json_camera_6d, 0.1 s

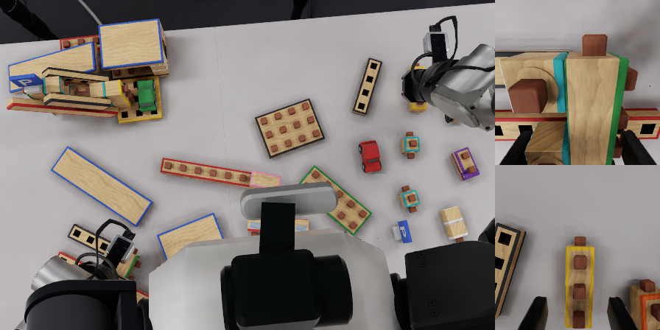R 370 -162 1200, -1 -11 99, 100 -2 0, 53. L -280 246 1160, 0 16 99, 90 42 -7, 75. Camera 1224, 0 -15 -99
{"right": {"position": [0.370, -0.162, 1.200], "rotation": [-0.015, -0.993, -0.113, 1.000, -0.015, 0.004], "gripper": 0.053}, "left": {"position": [-0.280, 0.246, 1.160], "rotation": [0.426, -0.894, 0.141, 0.905, 0.421, -0.066], "gripper": 0.075}}

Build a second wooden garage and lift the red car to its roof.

{"right": {"position": [0.370, -0.162, 1.200], "rotation": [-0.015, -0.993, -0.113, 1.000, -0.015, 0.004], "gripper": 0.051}, "left": {"position": [-0.279, 0.246, 1.161], "rotation": [0.427, -0.894, 0.140, 0.904, 0.421, -0.066], "gripper": 0.039}}
